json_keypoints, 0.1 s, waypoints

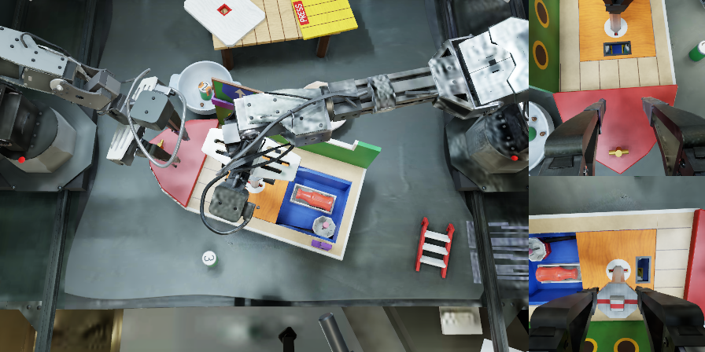R -93 32 140, -2 -2 -100, 35 94 -2, 38. L -49 168 145, -21 -62 -76, -95 32 0, 35. Camera -313 20 825, 30 -1 -95, 0 -100 1
{"right": {"points": [-91.1, 33.6, 260.2, -103.4, 4.6, 140.8, -83.4, 58.6, 139.6]}, "left": {"points": [-24.3, 242.2, 236.0, -75.3, 176.5, 145.2, -22.8, 159.0, 145.2]}}

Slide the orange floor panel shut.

{"right": {"points": [-91.1, 34.0, 252.3, -101.5, 9.7, 132.9, -85.3, 53.5, 131.7]}, "left": {"points": [-24.2, 242.7, 235.4, -75.0, 176.5, 144.9, -22.9, 159.3, 144.9]}}
